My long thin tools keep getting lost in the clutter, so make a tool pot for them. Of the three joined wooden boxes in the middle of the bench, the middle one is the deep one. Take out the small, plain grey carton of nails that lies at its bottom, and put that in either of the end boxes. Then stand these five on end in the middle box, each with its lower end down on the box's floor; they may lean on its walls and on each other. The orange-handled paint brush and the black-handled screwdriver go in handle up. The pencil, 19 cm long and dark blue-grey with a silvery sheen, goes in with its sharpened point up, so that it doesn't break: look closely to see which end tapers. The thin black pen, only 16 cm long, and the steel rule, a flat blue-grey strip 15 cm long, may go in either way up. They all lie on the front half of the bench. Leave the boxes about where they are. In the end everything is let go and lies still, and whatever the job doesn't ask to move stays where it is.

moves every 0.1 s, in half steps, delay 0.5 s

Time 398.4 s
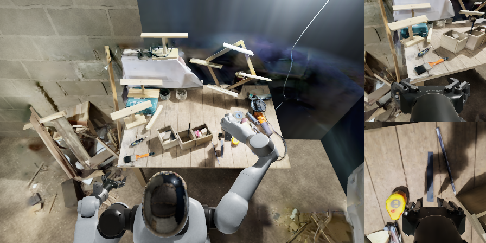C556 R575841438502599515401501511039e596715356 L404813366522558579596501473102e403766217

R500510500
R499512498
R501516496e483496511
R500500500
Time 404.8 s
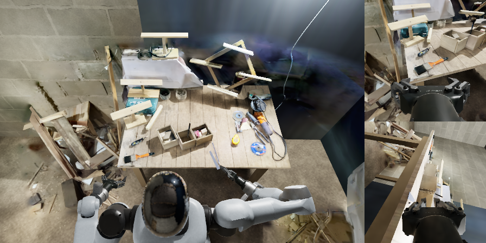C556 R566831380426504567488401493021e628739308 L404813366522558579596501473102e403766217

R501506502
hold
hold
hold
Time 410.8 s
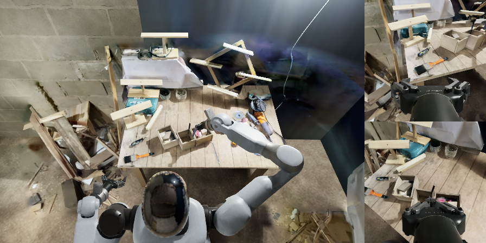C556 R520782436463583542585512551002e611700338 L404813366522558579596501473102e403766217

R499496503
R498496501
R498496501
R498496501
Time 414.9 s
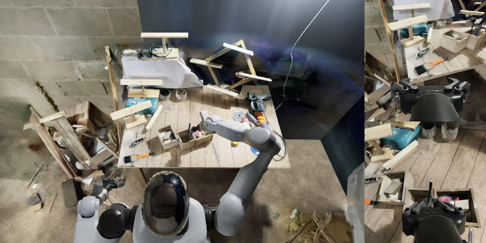C556 R518809441464585537588518544015e592694353 L404813366522558579596501473102e403766217

R599568473482514481500e489496506
R598576482484514480500
R590582484486514479500
R585586482484514480500
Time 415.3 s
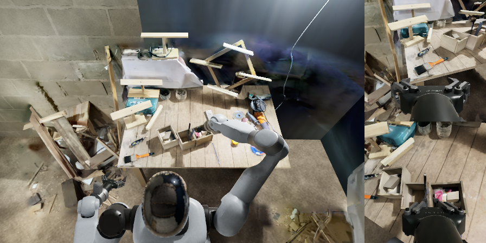C556 R530805436470589535590515540015e596690349 L404813366522558579596501473102e403766217

R553578489488510485500e464520536
R535570496492508490500e461520538
R518548498495504493500
R513530500496504495500
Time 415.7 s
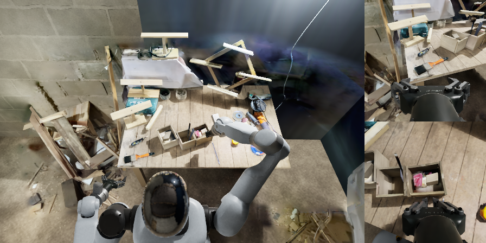C556 R550820431486595527596506529015e594691350 L404813366522558579596501473102e403766217

R505512502
R503504503e488496507
Re491494503
R501496504
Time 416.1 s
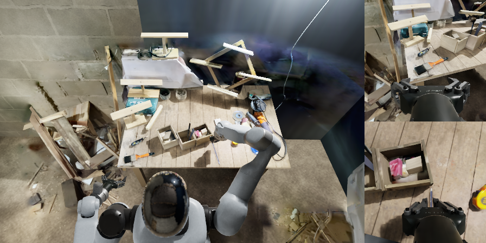C556 R558834428495598520597501523015e590695355 L404813366522558579596501473102e403766217

R499496504
R499496503
hold
hold
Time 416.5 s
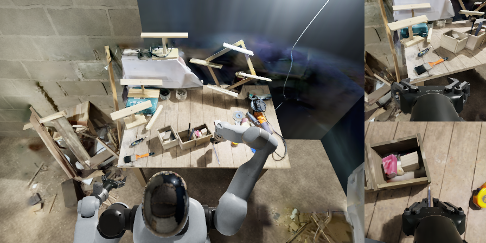C556 R559836428496598519598500522015e588696357 L404813366522558579596501473102e403766217

hold
hold
R498504501
R498510501
R498514501
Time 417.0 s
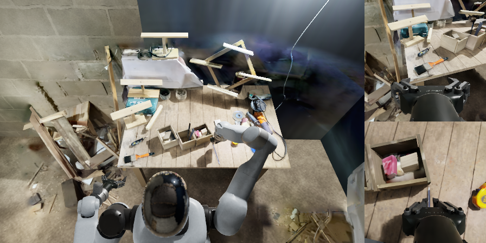C556 R559835429496598520598499522015e587696357 L404813366522558579596501473102e403766217

R500512500e476494511
R498510501500500500505e472490512
R504510501501498497505
R503510501
R501510497
R499512498e480498509
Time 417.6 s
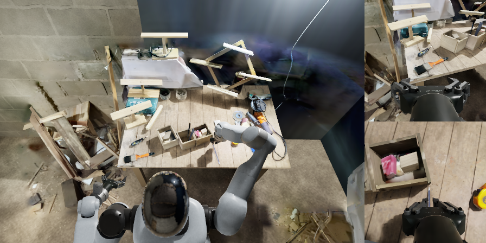C556 R558837429495598520598500522015e586697358 L404813366522558579596501473102e403766217

R500512500e476498511
R504512499
R504512501
R501514497
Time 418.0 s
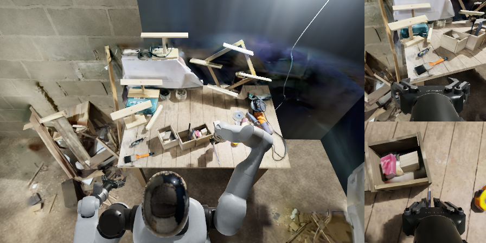C556 R558839429496598520597499522019e583696360 L404813366522558579596501473102e403766217

R500512500
R500512500
R500512500e486502507
R499512498e486502507
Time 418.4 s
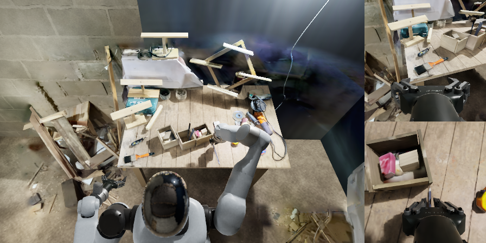C556 R558841429496598520597499522019e581696361 L404813366522558579596501473102e403766217

R501512497
R503512497
R500500500
R500500500
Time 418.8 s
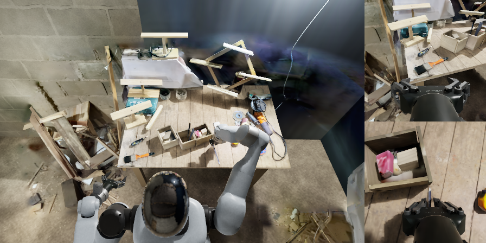C556 R558843429496598520597500522019e580697362 L404813366522558579596501473102e403766217

hold
hold
R499504498
R499506498
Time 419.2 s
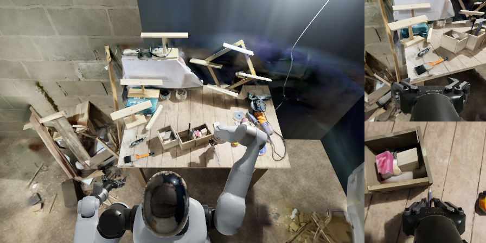C556 R558843430496598521597499522019e578698362 L404813366522558579596501473102e403766217

R499506498500500500480
R499504498500500500480
R501504496500500500489
R501502497500500500495
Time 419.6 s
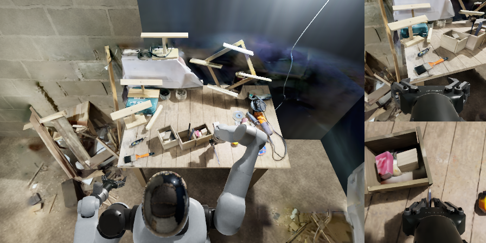C556 R558843430496598520597499522019e578698363 L404813366522558579596501473102e403766217

R501502497500500500495
R501502497500500500495
hold
hold
